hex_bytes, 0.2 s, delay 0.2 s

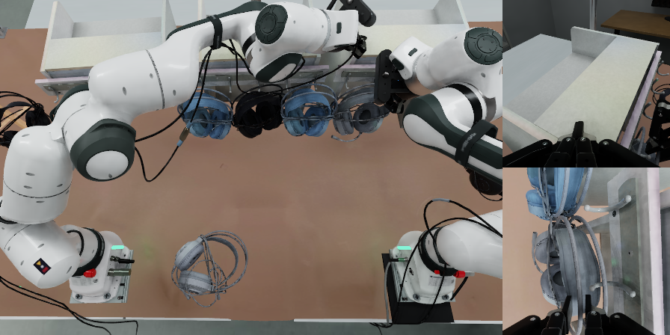R 368 727 496, -6 92 38, 4 -37 93, 18. L 283 623 595, 73 55 41, 49 1 -87, 0. Camera 1048, -1 93 36, 100 1 0

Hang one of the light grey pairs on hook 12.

84481D6558A38338A5CC58CC8336C58107F2821BC6
